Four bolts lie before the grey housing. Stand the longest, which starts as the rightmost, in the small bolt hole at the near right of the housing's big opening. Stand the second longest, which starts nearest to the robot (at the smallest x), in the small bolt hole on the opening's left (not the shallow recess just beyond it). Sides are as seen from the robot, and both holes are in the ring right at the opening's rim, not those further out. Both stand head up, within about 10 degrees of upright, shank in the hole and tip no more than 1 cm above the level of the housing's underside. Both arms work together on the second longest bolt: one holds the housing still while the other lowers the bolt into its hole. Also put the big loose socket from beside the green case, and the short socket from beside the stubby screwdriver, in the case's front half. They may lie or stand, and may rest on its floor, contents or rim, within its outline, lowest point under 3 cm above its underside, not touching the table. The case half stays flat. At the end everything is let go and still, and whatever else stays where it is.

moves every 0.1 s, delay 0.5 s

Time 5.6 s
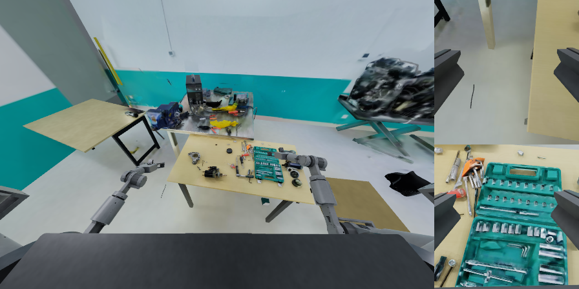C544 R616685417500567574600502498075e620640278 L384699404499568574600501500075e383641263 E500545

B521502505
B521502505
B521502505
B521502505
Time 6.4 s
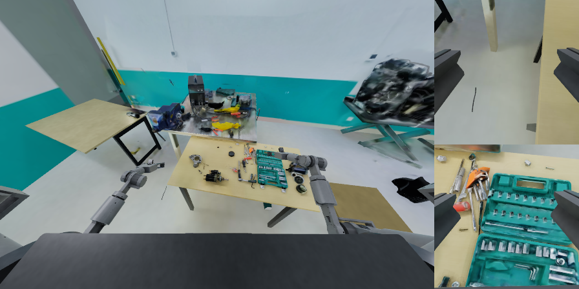C546 R614689409501567574600502497075e616644269 L382704398500568574600501499075e380646257 E500545

B520502505
B521502505
B521502505
B521502505
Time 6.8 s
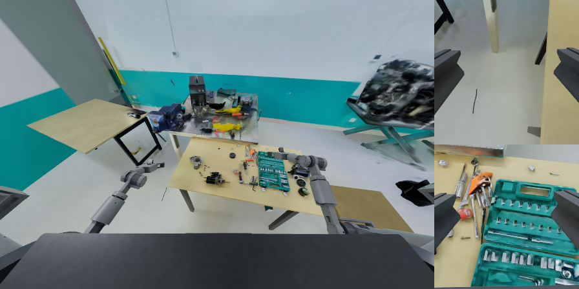C544 R615685412500567574600502498075e618639273 L383699400500568574600501500075e381641259 E500545

B521502506
B521502506
B521502505
B521502505
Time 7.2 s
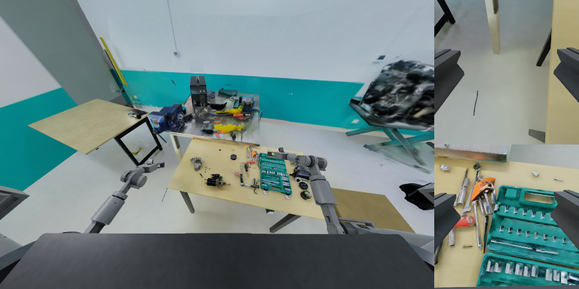C545 R610686419500567574600502499075e614640279 L379700405499568574600501500075e378642264 E500545

B520502505
B520502505
B520502505
B521502505
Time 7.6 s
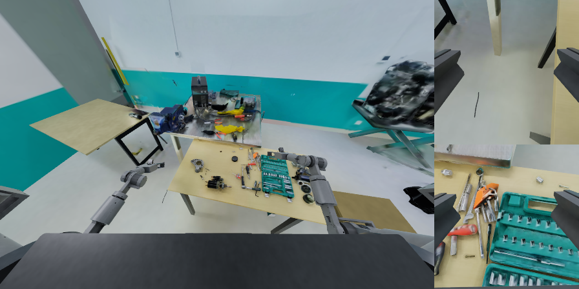C545 R612687412501567574600502497075e614642273 L380702402500568574600501499075e377644261 E500545

B521502505
B521502505
B521502505
B521501505
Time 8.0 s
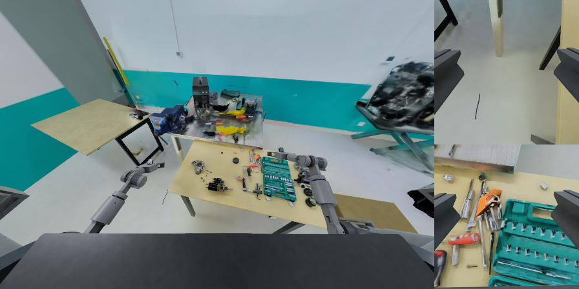C545 R608687418500567574600502498075e612641278 L377701404499568574600501500075e375643264 E500545

B521501505
B521501505
B520502505
B520502505
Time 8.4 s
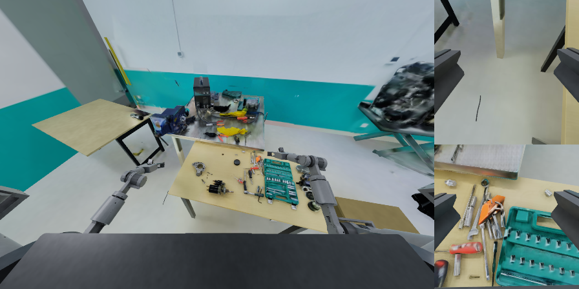C545 R609688413500567574600502498075e613642273 L378702400499568574600501500075e376644259 E500545

B520502505
B521502505
B521502505
B521502505
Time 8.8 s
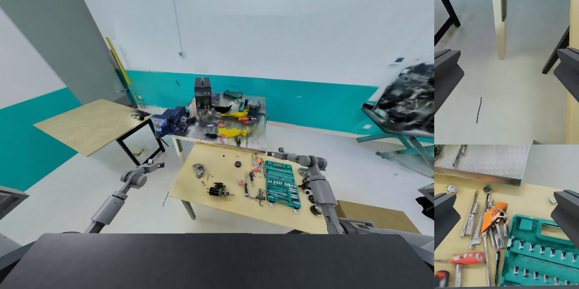C545 R611687412500567574600502498075e614641272 L379701399500568574600501500075e377643258 E500545

B521502505
B521502505
B521502505
B521502505
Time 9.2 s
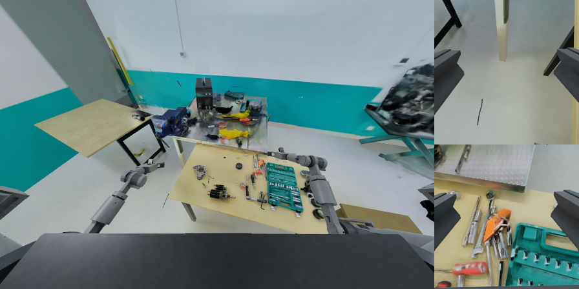C545 R613685412500567574600502498075e616640273 L381700401500568574600501499075e379642260 E500545

B521502505
B520502505
B520501505
B520501505
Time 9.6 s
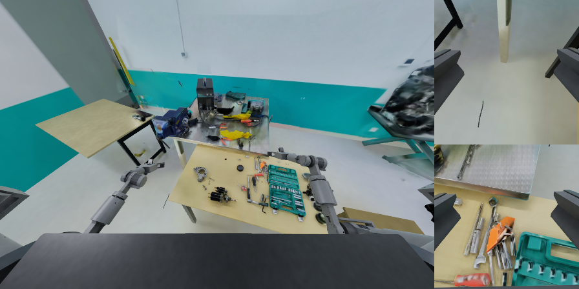C545 R610688409501567574600502497075e612643270 L378703399500568574600501499075e375645258 E500545

B521501505
B521502505
B521502505
B521502505
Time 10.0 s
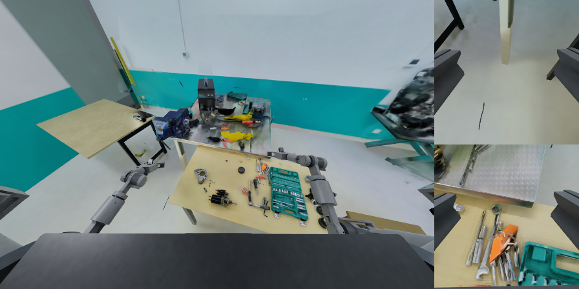C545 R613686411500567574600502499075e617641271 L381700397499568574600501500075e380642256 E500545

B521502505
B521502505
B521502505
B521502505
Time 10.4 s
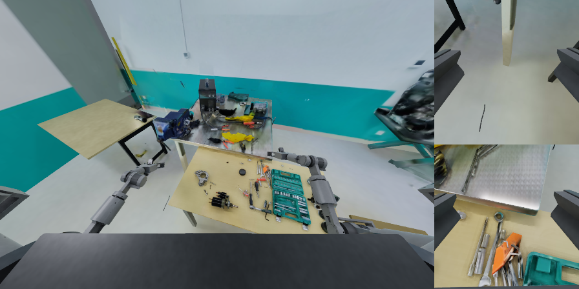C545 R610687413500567574600502499075e614642273 L378702399499568574600501500075e377644258 E500545

B520502505
B520502505
B520501505
B521501506
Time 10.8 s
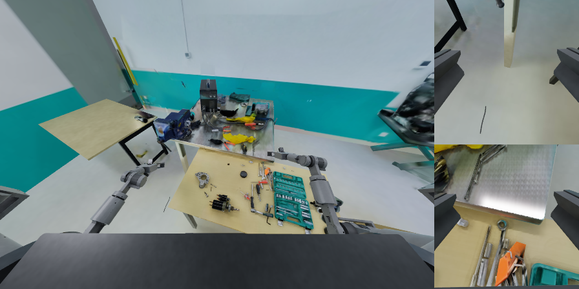C545 R611688414499567574600502499075e616642275 L380702399499568574600501501075e379644258 E500545

B521501506
B521502505
B521502505
B521502505
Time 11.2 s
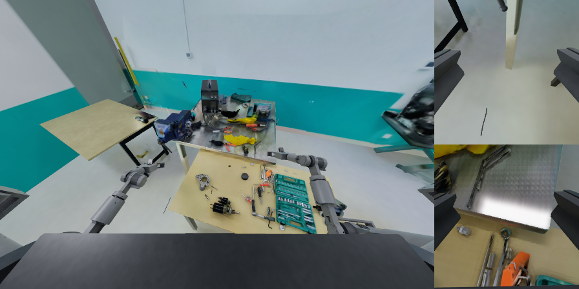C546 R609689411499567574600502499075e613644272 L377704397499568574600501501075e376646256 E500545

B521502505
B521502505
B516501504
B511501502
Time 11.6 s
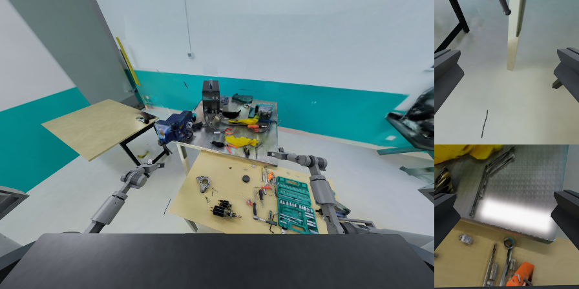C545 R611682417499567574600502500075e617636278 L380696401498568574600501501075e380638260 E500545

B506501501
hold
hold
hold
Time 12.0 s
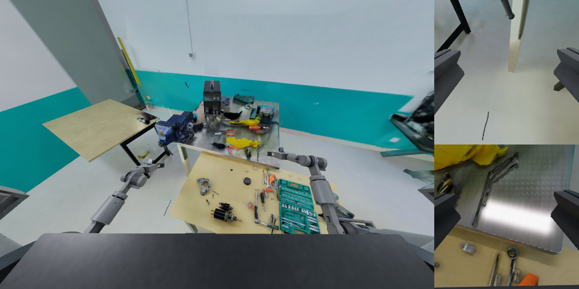C545 R613688409499567574600502500075e619643269 L382703393498568574600501501075e382645252 E500545

L505501500500500499500e501500501
L519504501498500496500e503500505
L538508500496500492500e505500509
L557511499495501489500e507500513
